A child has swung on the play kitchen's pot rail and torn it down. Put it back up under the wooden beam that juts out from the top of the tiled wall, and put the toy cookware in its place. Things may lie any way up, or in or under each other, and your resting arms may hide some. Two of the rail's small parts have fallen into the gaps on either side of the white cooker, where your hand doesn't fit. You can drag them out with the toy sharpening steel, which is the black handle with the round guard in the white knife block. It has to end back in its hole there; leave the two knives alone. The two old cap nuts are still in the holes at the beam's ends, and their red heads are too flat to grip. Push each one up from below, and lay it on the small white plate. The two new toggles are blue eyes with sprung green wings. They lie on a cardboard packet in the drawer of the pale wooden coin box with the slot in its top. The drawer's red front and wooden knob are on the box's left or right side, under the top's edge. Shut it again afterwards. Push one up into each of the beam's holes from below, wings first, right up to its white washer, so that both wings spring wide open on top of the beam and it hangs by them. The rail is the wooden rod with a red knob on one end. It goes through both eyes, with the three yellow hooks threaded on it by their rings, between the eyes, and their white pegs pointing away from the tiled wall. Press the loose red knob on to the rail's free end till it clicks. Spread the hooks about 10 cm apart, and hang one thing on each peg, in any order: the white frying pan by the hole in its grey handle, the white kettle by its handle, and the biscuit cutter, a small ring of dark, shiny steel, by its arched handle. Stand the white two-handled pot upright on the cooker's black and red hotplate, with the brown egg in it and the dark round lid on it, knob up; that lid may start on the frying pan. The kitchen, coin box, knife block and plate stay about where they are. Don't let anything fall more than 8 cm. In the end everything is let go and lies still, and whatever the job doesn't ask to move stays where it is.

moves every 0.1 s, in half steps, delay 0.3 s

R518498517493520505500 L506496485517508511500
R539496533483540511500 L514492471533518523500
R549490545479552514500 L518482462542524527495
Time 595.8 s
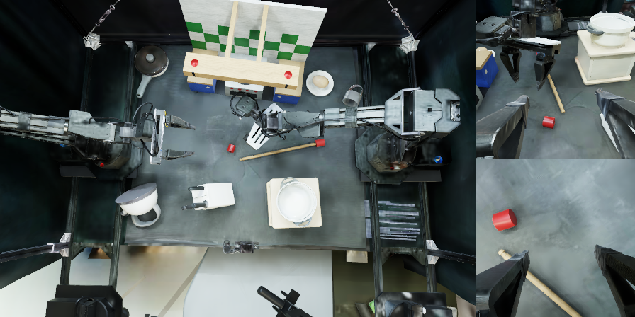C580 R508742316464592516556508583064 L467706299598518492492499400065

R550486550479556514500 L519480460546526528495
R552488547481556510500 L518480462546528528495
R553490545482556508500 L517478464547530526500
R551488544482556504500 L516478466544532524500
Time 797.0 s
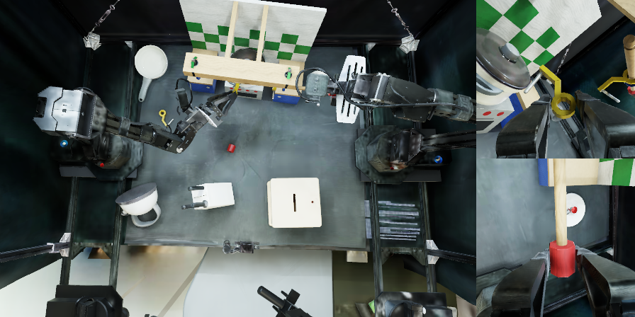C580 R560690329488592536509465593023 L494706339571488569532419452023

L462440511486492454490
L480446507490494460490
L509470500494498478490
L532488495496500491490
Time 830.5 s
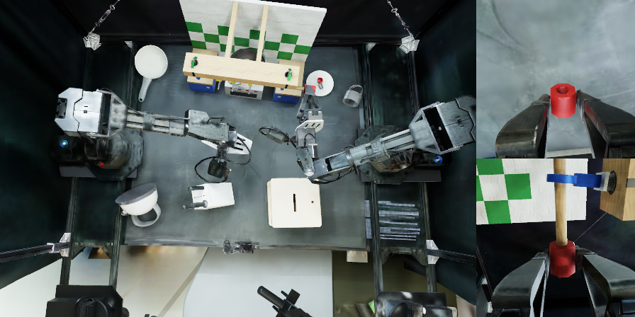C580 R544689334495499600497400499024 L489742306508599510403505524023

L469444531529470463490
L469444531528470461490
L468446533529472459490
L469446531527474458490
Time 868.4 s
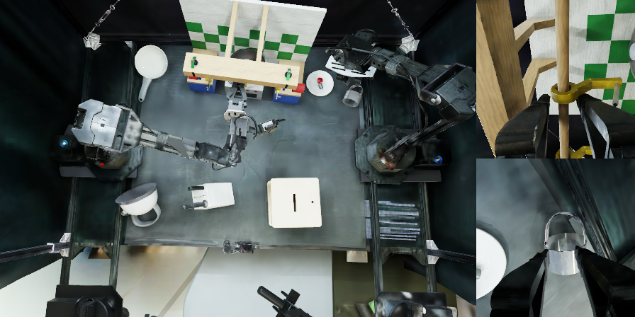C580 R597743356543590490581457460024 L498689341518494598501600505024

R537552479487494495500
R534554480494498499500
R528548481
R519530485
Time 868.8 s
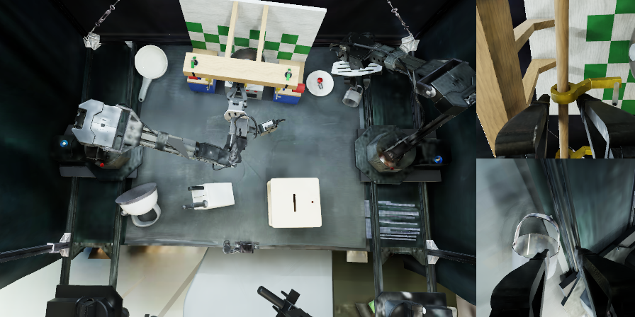C580 R604745352548585478583448480024 L498689341518494598501600505024

R511516488
R504506493496500498476
R499502497498498499476
R499502497498498499489
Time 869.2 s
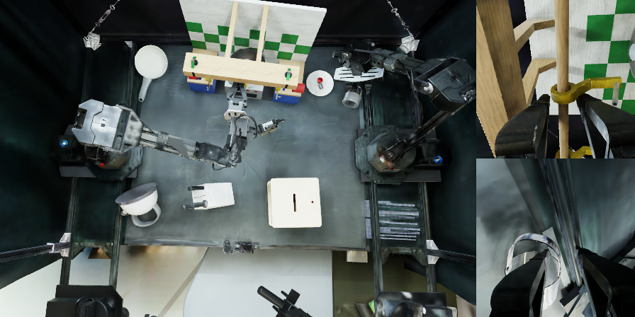C580 R608751351548585479583449480024 L498689341518494598501600505024

R500502496
R500502496
R500502496
R500502496
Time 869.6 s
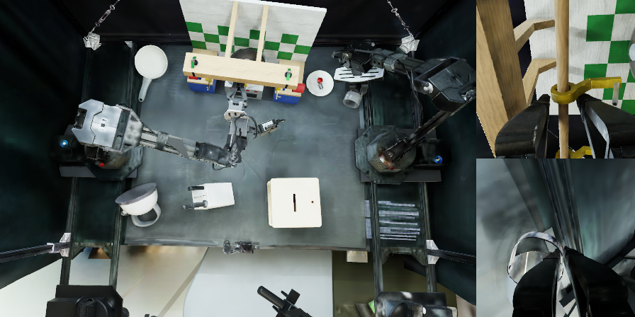C580 R608751351548585479583448481003 L498689341518494598501600505024

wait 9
R498466499 L487498466
R497430496 L476494432
R489430499501488485498 L468478425482502488500
R479448500503476470498 L464460437464506478500
R471474498507466458498 L461448463450506470500
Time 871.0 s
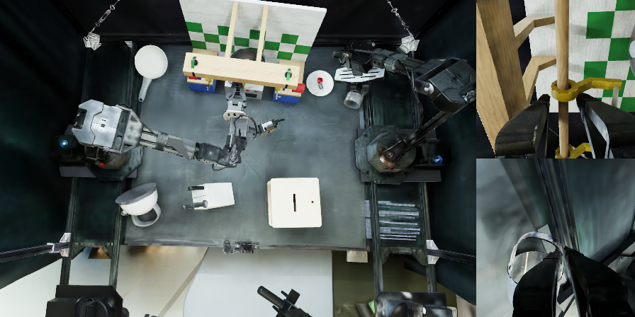C580 R608747349549584477583447482003 L497689338516494599501600506024

R466490500512464457499 L460444481447506467500
R467496498515462456499 L462448482447508469500
R469496494518462455499 L463450475446512470500
R465492492520462459499 L464452466444516474500
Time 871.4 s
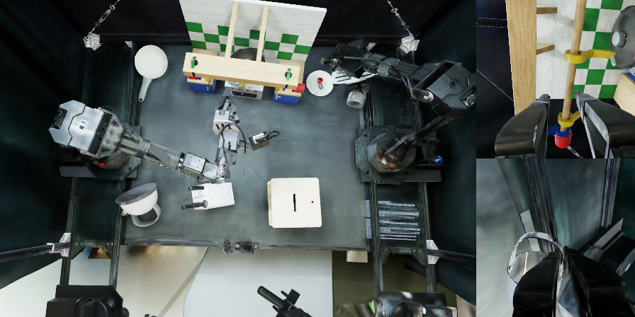C580 R606741348567573486573432493003 L491684329519513597512598485024

R462488491522460460499 L465454465444520477500
R456484489525458463499 L460454460446526482500
R448480490527456467499 L459454455448530487500
R437476486529454472499 L455464453456538501500
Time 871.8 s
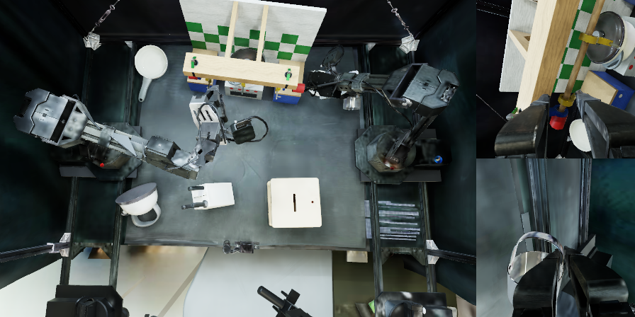C580 R600740347584553511553415501003 L484677326528540587526584453024

R431472485530454473499 L453476452466544513500
R410470481535454482499 L461502458484544530500
R394466476538454489499 L469524465499542540500
R376464469539456499499 L480542466510538544500
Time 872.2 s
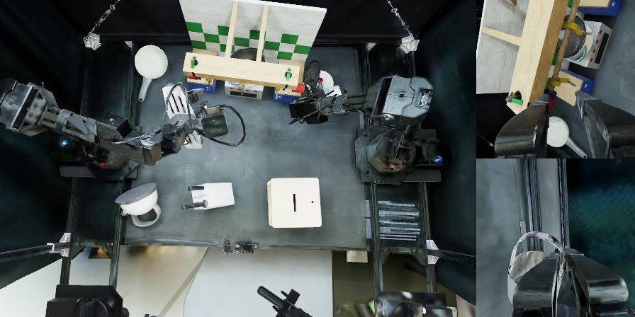C580 R591736346585531542534406500003 L476670319542562566518565426024

R365460463540458506499 L484550466515536547500
R359456457538462518499 L487556452518540546500
R358454455538466527499 L487558440519542545500
R362450452534470537499 L481560410515548540500
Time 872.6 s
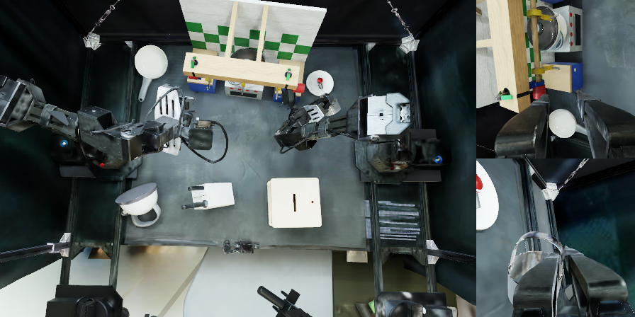C580 R572731342571513569529405489003 L470673313541573555485564425024

R366446450532472545499 L475560388508552536500
R372440451531476551499 L463564371501554532505
R377436454529478555499 L454566368494552531505
R390432460526478557499 L447576375496550537500
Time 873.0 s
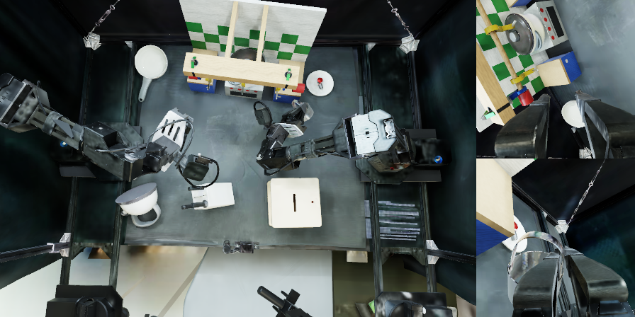C580 R548724334553506585546414478003 L466681302536578551451563439024

R398432462523476558499 L442582384499550540500
R404432468523476558499 L444590403505548541500
R407432470523474558499 L446592416508546543500
R413436475520472554499 L451598428515544543500
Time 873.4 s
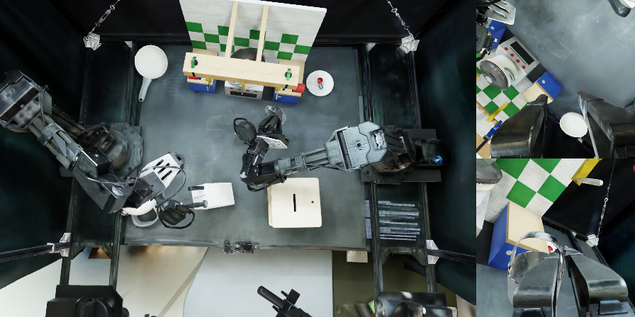C580 R527716326538506592572436474003 L458691280535586538425550457028

R420438479521470550499 L454598438520544543500
R446444511516478538499 L455602444524544540500
R469450540511484529499 L456604447525546538500
R490460556507492517499 L454604443524548536500
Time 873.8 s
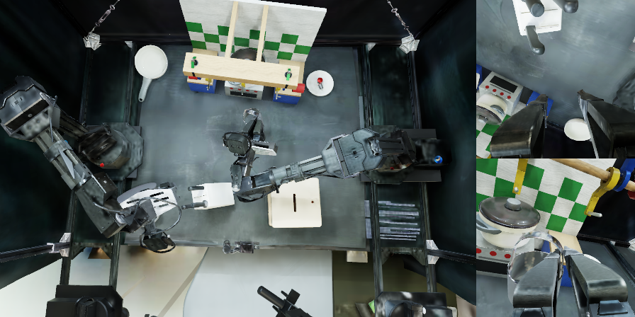C580 R511707322522502598591464481003 L449705265523591535406530482028

R502466563502498513499 L451606439521550532500
R506470544501502510499 L445604429515550531500
R504470523501500510499 L440600422511550529500
R503478511501500507499 L442592439509540530500
